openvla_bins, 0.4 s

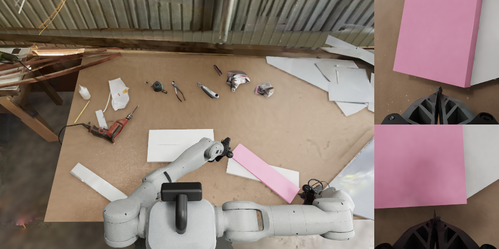R 609 380 1226, -12 20 97, 70 -68 22, 0. L 257 155 1353, 57 15 81, -42 90 13, 0. Camera 1292, 1 -49 -87

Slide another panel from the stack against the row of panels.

118 121 135 128 128 128 0 138 138 126 128 128 128 0
